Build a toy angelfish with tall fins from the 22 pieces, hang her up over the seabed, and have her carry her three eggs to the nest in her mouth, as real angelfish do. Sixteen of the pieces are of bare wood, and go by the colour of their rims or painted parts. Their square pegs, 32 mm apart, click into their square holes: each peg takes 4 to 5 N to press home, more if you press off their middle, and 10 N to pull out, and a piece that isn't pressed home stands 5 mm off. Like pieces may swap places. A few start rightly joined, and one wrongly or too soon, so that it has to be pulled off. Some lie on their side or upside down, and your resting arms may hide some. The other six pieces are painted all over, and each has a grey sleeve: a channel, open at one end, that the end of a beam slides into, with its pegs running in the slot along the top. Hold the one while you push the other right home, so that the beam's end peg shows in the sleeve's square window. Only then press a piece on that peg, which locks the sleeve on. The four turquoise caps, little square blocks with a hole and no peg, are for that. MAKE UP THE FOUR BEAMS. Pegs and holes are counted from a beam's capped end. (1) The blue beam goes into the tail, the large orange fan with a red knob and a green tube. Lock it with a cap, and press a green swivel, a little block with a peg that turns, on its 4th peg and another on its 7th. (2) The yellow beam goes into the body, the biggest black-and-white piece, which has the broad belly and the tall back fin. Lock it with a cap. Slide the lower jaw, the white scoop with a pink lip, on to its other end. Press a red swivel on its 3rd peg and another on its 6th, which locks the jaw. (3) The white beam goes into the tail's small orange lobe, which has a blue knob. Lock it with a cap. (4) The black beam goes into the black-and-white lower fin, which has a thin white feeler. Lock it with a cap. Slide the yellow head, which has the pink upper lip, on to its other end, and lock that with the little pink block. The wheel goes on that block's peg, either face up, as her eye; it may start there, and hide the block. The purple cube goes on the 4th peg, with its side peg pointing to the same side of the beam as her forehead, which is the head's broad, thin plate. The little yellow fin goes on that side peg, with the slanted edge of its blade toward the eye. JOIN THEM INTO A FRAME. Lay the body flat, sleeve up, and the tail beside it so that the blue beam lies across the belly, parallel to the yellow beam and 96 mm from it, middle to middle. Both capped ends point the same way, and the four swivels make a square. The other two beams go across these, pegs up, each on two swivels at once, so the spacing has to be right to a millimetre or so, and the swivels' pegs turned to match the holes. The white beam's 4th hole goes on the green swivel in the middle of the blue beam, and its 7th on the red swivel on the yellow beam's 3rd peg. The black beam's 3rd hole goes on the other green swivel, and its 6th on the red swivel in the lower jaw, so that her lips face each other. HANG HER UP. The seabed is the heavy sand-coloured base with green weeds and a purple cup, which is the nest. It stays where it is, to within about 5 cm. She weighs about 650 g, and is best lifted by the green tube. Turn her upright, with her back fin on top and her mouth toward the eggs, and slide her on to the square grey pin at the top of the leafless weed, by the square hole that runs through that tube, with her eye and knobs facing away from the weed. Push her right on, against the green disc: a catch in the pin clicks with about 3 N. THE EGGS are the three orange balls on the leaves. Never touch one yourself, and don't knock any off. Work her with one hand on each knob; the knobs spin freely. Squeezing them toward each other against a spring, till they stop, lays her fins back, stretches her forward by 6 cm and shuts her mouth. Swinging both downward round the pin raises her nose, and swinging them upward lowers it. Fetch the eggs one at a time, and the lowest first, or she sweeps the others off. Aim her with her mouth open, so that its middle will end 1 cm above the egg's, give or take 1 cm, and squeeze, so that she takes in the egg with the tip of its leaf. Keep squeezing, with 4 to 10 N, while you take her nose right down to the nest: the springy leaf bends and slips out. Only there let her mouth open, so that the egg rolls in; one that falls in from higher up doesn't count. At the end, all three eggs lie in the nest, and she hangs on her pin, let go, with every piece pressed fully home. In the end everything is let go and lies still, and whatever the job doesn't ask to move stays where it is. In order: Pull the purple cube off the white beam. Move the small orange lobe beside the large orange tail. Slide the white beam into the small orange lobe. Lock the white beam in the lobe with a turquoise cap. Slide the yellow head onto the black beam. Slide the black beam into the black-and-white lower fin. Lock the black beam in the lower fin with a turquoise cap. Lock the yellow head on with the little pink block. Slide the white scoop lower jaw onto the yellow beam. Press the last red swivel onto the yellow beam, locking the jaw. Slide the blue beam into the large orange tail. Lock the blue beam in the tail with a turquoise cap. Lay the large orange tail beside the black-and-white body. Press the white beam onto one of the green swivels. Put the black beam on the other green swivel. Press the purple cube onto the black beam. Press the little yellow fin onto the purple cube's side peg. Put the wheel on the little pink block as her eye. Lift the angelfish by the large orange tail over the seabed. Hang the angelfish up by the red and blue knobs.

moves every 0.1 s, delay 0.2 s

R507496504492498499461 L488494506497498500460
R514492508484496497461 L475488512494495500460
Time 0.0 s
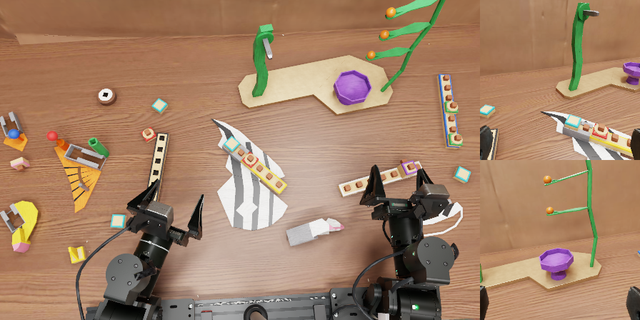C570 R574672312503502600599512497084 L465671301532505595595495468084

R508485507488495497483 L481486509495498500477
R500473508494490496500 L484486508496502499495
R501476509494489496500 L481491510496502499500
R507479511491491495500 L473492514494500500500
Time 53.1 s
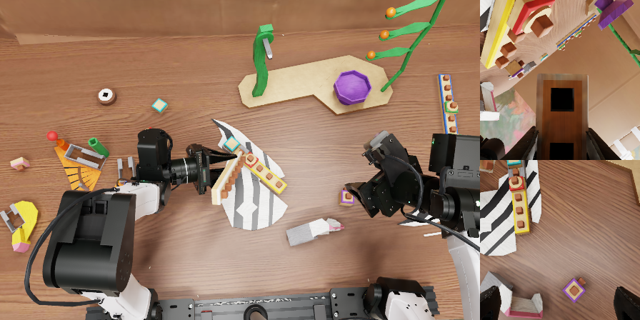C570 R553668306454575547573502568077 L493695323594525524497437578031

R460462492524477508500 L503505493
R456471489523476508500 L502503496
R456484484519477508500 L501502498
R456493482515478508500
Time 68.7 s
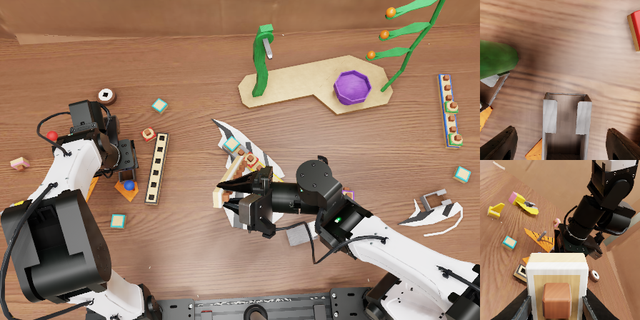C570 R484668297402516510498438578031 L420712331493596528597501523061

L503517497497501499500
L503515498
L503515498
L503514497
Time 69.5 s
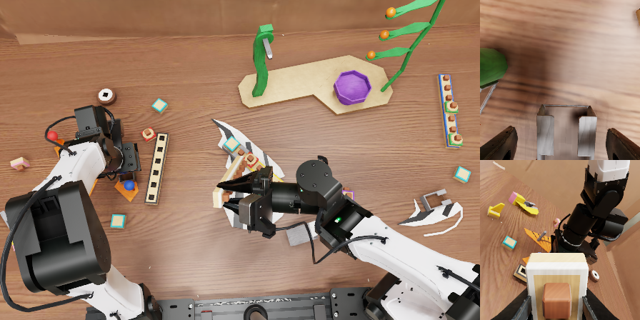C570 R484668297402516510498438578031 L420718331493596528597501522061

L503508498498501499460
L503507499498501499460
L503507499498501499460
L503506499498501499464
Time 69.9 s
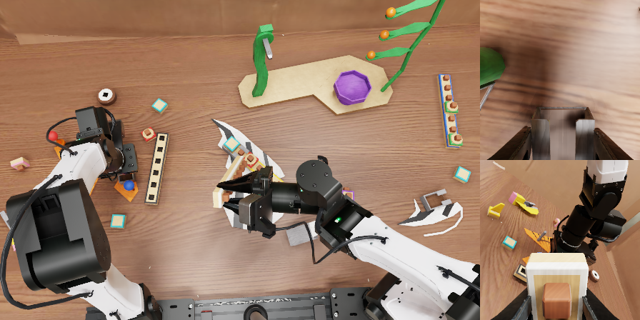C570 R484668297402516510498438578031 L421719331493596527598501522038

L503507499498501499464
L503506499498501499464
L503507499
L503506499
L503506499
L503507499
L503506499
L502506499
L502507499
L503506499
L503506499
L503507499
L503506499
L503506499
L502507499
R513493498499502501490 L502506499
R526485496497504503490 L503506499
R524485495497503503490 L502506499
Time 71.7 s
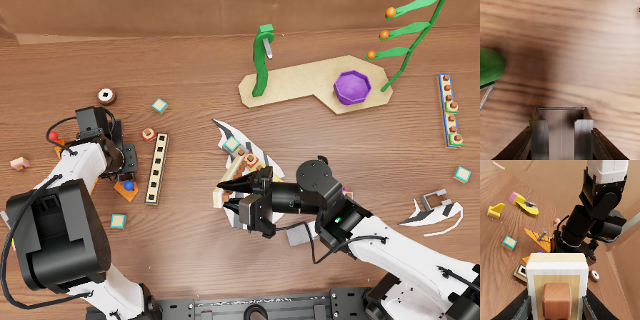C570 R485668297402516510498438578031 L421719331493596527598501522038

R516488500494504503490 L502492502500501499490
R509497506489505502490 L501477505501501500490
R509498511485508503490 L500463510503502501490
R508498509487507503490 L498459516506502501490
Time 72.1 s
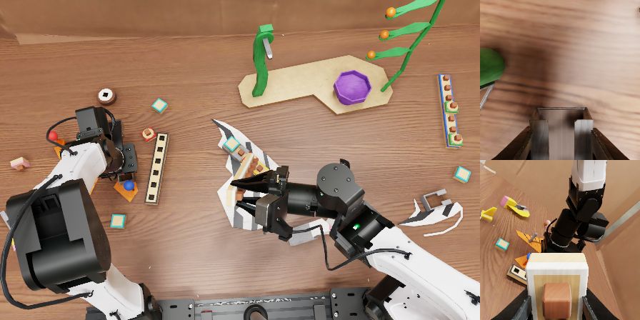C570 R492662298402513515505440580031 L421718329494597524598501522038

R511499512486509503490 L498450519509505503490
R514502515485511503490 L500448513507508504490
R516504517484512504490 L501444511507510505490
R518506517483513504490 L502442511508512506490
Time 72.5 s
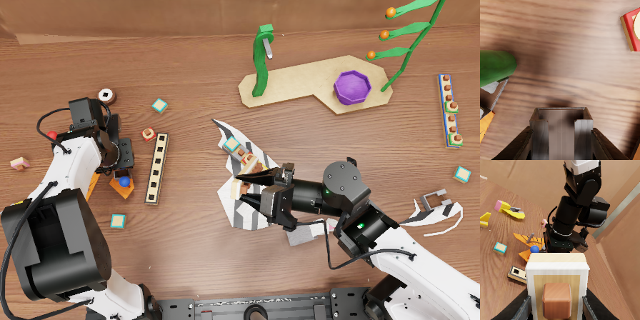C570 R495661301403511521513450585031 L421707330493596526599502517038

R520505516482513505490 L503441509507512506490
R519503515484513505490 L504446506506512506490
R520503514483513505490 L506446506507512506490
R521505514483513505490 L508446504506513506490
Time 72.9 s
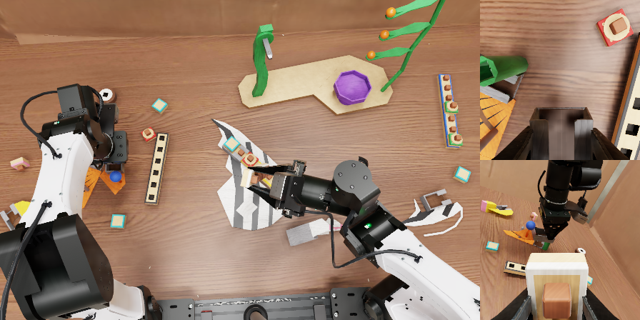C570 R499662305405511530524461589031 L422694330492595529600506507038

R521505513483512505490 L509447503506512505490
R521506513483512505490 L513447502507512506490
R521506513483513505490 L517448499506512506490
R520505512484512505490 L518451498506512505490
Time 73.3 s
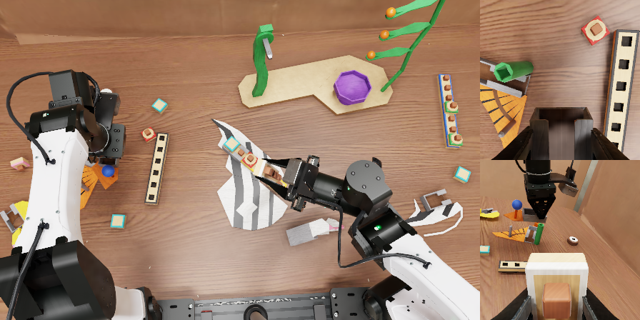C570 R505662309409512539535475590031 L425681329491595531599511495038

R521504512484513505490 L524459497506512505490
R522505512484513506490 L531467493506511505490
R522503512485513506490 L536472490505511505490
R522504512484512506490 L537478488505510505490
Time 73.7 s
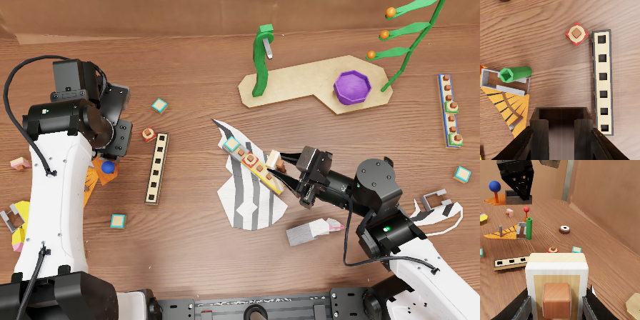C570 R512663312413515548546489588031 L434671327491594534597516481038

R522504511484512506490 L537485487505509505490
R521501511485512506490 L537491485504508504490
R521497512486512506490 L537496484503506504490
R521494513487513506490 L536496485504506504490
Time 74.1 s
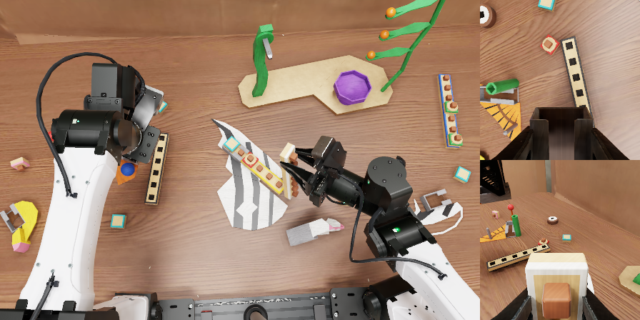C570 R519666315420521556558507581031 L450666323492591540591523466038

R521489514489513507490 L536496485504506504490
R521483515490513507490 L536494486505505504490
R521481515491513507490 L536494487505505504490
R521482515491512507490 L536495487505505504490
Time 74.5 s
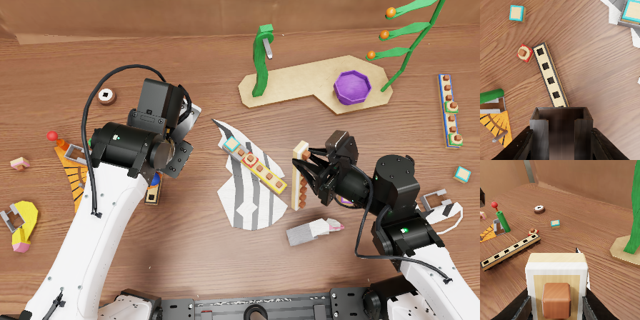C570 R526668318426528562567521571031 L465666319493590543585528455038

R521483515491512507490 L535495487504505504490
R520483515490512507490 L534496487504505504490
R519484514490512507490 L534497487504505504490
R520485515490512506490 L536497489503505504490
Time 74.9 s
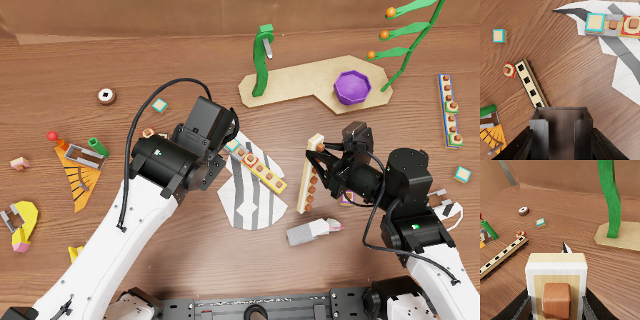C570 R532668320432532566573532560031 L477666315494588546578533447038

R521487516489512506490 L537498490503505505490
R522488516489512506490 L539495492504505504490
R521489516490512506490 L539493492505505503490
R521489515490512506490 L539492492505505503490
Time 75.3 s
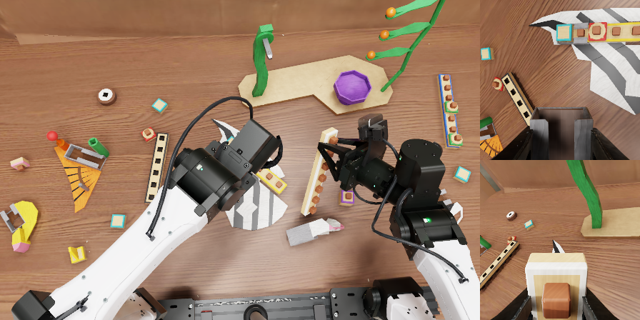C570 R538667323439539569578542546031 L491667310495587548569538439038

R521489515489512506490 L539493492504505503490
R522489515489513506490 L540494492504505503490
R522489516489513506490 L541495492505506503490
R522490515490512505490 L539495492505506503490
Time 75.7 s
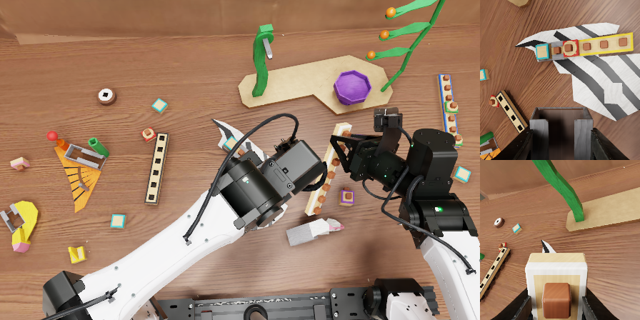C570 R546667327446546570581552528031 L506667305496586551559543432038

R525490517488514506490 L535502493504506504490
R528490518486516507490 L532509495504506504490
R531490519485517507490 L520514498504505503490
R533490519484517507490 L512514502504503501490
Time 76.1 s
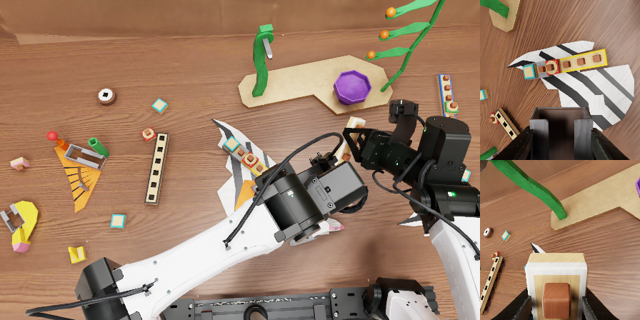C570 R553667330453555569581559508031 L518669302498584554551547428038

R533491519484517507490 L501516503502501502490
R533492520485518507490 L498519501
R532495519485518507490 L499519501
R532498518484518507490 L499519501
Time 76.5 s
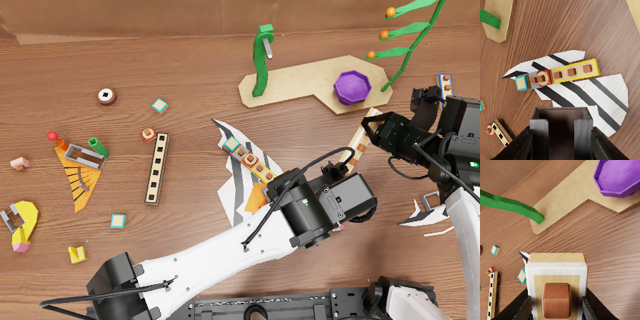C570 R562666334460565564577562485031 L520674302499583555549548428038

R531503517484518506490 L498512501
R530508517484518506490 L498505501
R523515513483518506490
R517521510483518506490 L500500502
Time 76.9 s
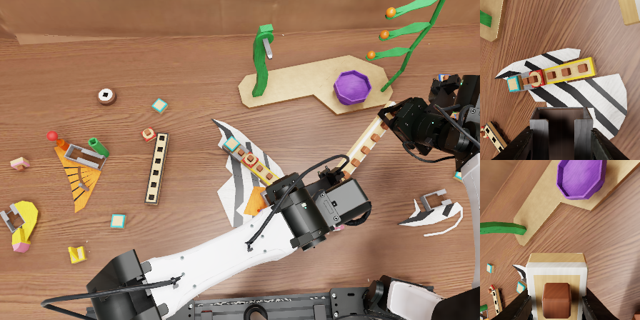C570 R571670339467576556567561457031 L519679302498584555549549427038

R509525506482519507490 L500500502
R504526504482520507490 L500500502
R498519500486517505490
R490512498489513504490
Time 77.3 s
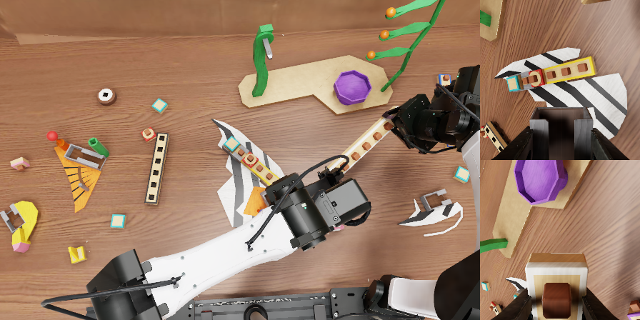C570 R574679339471584546554554436031 L519679302498584555549549427038

R485506494493508502490
R486505492494505502490
R487504489496504501490
R492501491498503500490
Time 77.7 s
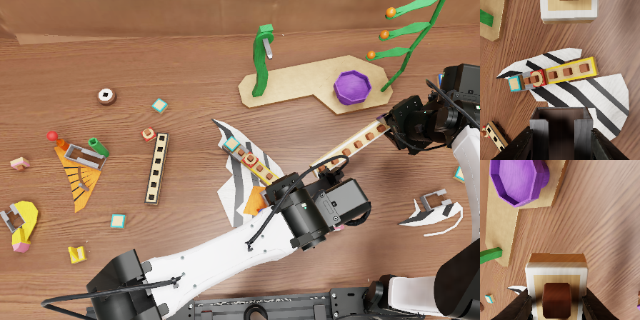C570 R571681339472586543549551429031 L519679302498583556549549428038

R492499492
R492498494
R490499494
R490498494
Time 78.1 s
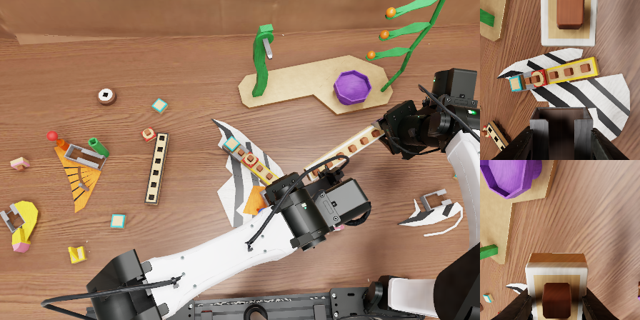C570 R568681336473587542547550427031 L519679302498583556549550428038

R491498494
R494498496
R496499498
R498499498
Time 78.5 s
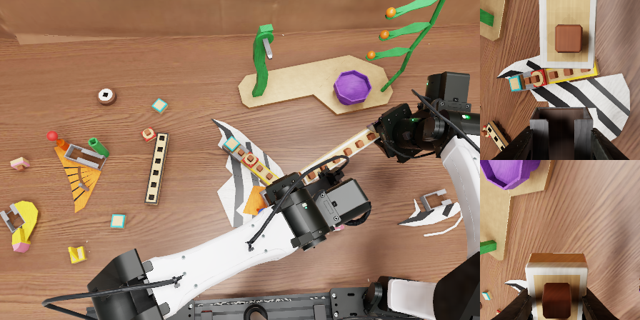C570 R566681335473587542547550427031 L519679302497583556549550428038

R498499498
R498499498
R498499498
R498499498
R498499498
R498498499
R498498499
R498498499
R498499499
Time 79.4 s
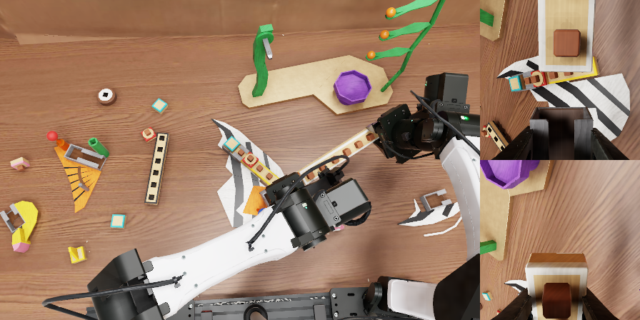C570 R566681335473587542547550427031 L519679302497583556549550428038

R498499499
R495499498
R492499497500500500490
R491499496500499501490
R491499496
R490500496
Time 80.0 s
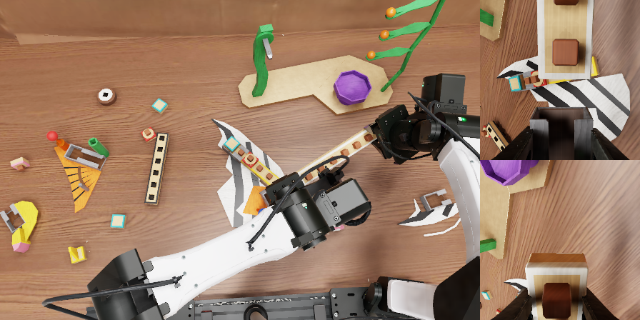C570 R564681334473587542547550427031 L519679302497583556549550428038

R489500496499499501490
R492499497
R496499498
R497499498
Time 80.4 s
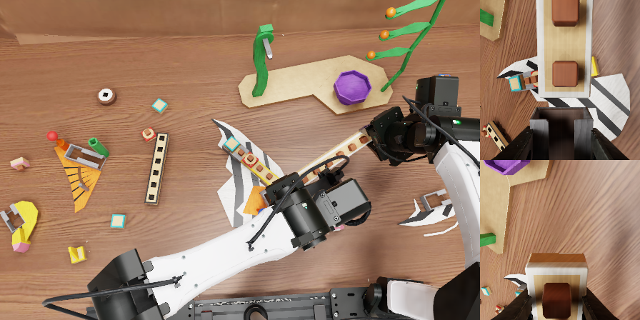C570 R562681333472587541548550428031 L519679302497583556549550428038

R498499498
R498499498
R498499498
R498499498
R498499498
R498499499
R499499499
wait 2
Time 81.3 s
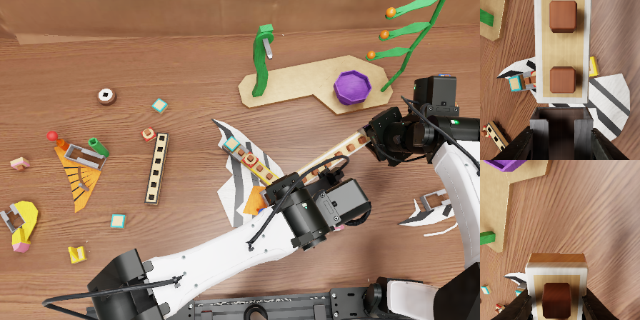C570 R561681333471587541548550427031 L519679302497583556549550428038

hold
R496499497
R493499496
R492500494
R493503493
R495504494
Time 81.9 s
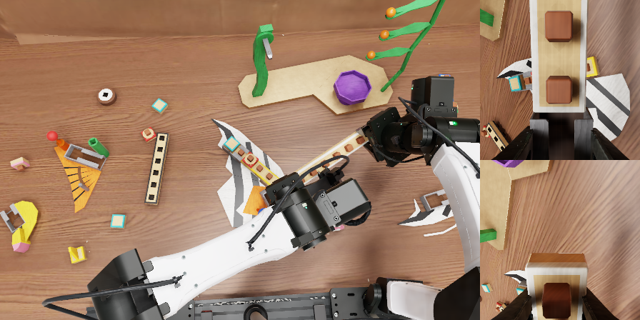C570 R559680332471586541548550428031 L519679302497583556549550428038

R491505494
R488506494
R487506494 L501498500
R489505495498499503490 L501498501
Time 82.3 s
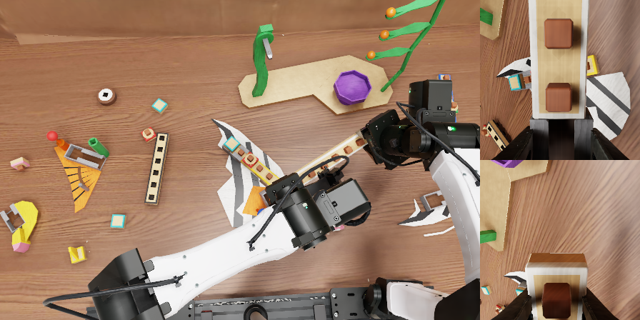C570 R559680331474587542548549427031 L519679302497583555548550428038

R494502497
R497502498
R497502498
R497502498
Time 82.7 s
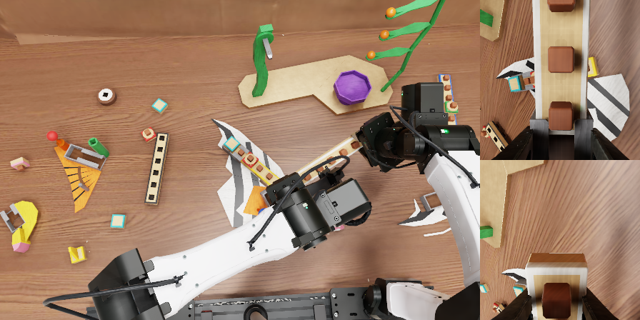C570 R557681330473587541548549427031 L519679302497583556549550428038

R497502499
R497502499
R497502499
R497502499
R497502499
R497501499
R498500500
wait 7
R493502497499498502490 L505497501502500497490
R488504493497497504490 L511495504503500495490
R485503490497497503490 L509496504503500495490
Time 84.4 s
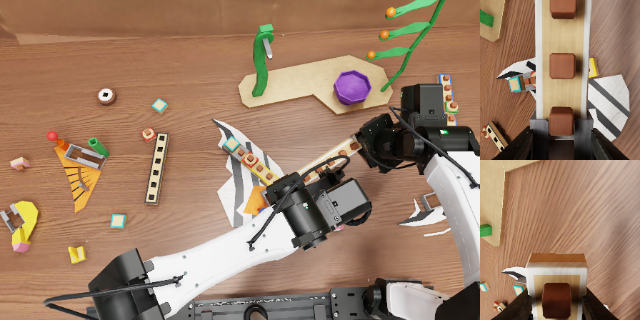C570 R557682329472587540547549427031 L520679302498583556549550428038

R481503488498497503490 L508496503502500496490
R477503486498497503490 L508496503502500496490
R477505484497498503490 L507496503502500496490
R480505486497499502490 L507496503502500496490
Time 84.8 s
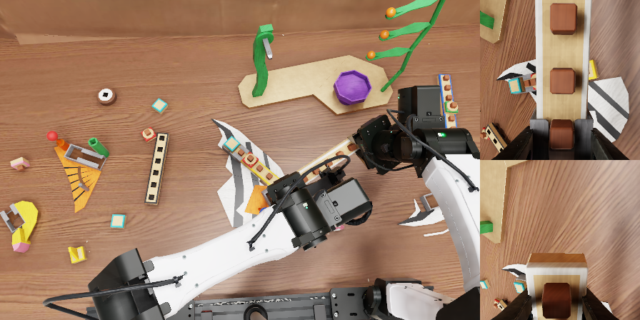C570 R554681328471587541548550428031 L520679303499583556549549428038

R480505486497499502490 L507496503502500496490
R480505486497499502490 L507496502502500496490
R480505486496499502490 L507496502502500496490
R483505487496498502490 L513494505503500493490
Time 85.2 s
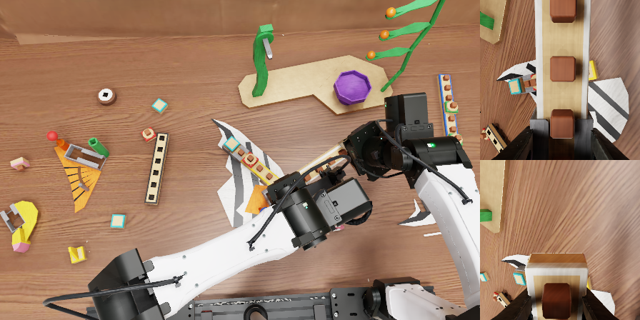C570 R549681325470586541548550428031 L520679303499583556549549428038

R486506488495498503490 L519491507505500490490
R486507489495497504490 L519491507505500490490
R483509487493496505490 L517492506504500491490
R479510485492495507490 L516491506504499491490
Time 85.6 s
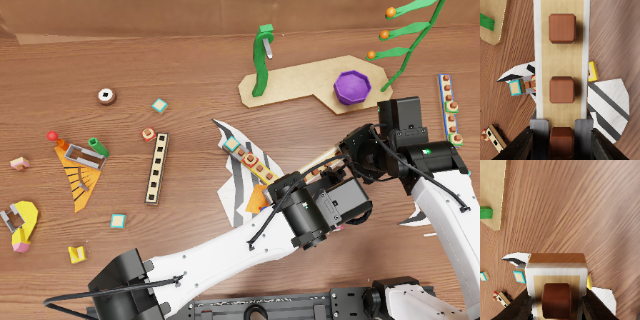C570 R549680324473586542548550428031 L521679303499582557549550428038

R479510485492495507490 L516491506504499491490
R479510485492495507490 L516491505504499491490
R482509487493495506490 L513493504503499493490
R484509489494496505490 L509494503502499495490
R484509489494496505490 L509494503502499495490
R486508491495497504490 L507495502502499496490
R488507493495497503490 L505496501501499497490
R491507494496498503490 L503497500501499498490
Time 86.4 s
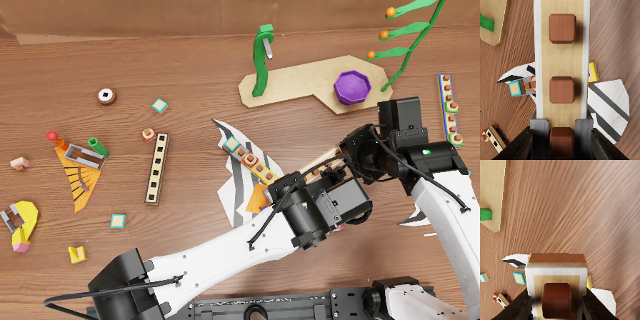C570 R548681324473586542548550428031 L520679303499583556549550428038

R493506496497499502490 L501498499501499499490
R495506497497499502490 L500499499500499499490
R495505498497499501490
R495505498498498501490 L501498500
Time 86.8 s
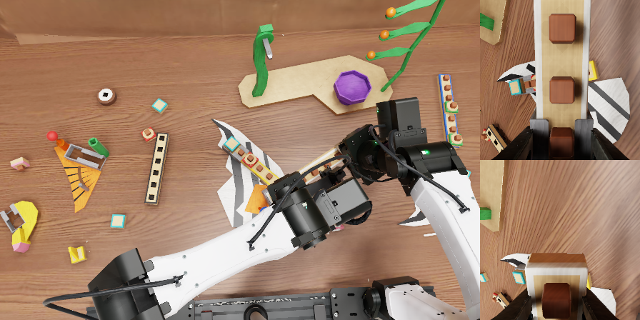C570 R548681324472587542547550427031 L520679303499583556548550428038

R495505498498498501490 L501498500
R495505498498499501490 L501498500
R495505498498499501490 L501498500
R496505498497499501490 L501498500
R496505498497499501490 L501498500
R496504498 L501498500
R496504498 L501498500
R496504498 L501498500
R496504498
R496504498 L501498500
R496504498
R496504498498499501527
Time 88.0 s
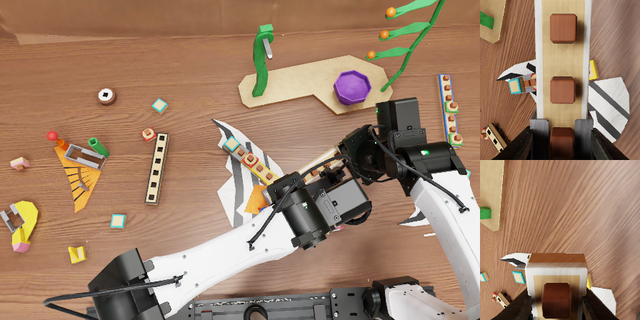C570 R548681324472587541547550427033 L520679303498583556549550428038

R496504499498499501527 L501498500
R498503499499499501522 L501498500
R506503501
R508503502500502496500
R510504502500503496500
